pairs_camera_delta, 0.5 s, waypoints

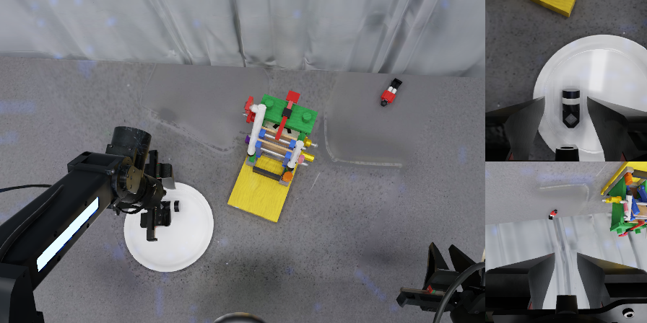R 274 125 479, 4 -59 81, -99 -13 -5, 27. L -146 81 729, 27 27 93, 4 96 -29, 50. Camera 768, 0 -31 -95

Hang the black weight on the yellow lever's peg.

R: position x=+6 y=+7 z=-4 rotation rx=-0.4 ry=+4.5 rz=-2.7 grip=+1 | L: position x=-1 y=+7 z=+2 rotation rx=-1.4 ry=-0.4 rz=+0.2 grip=+1
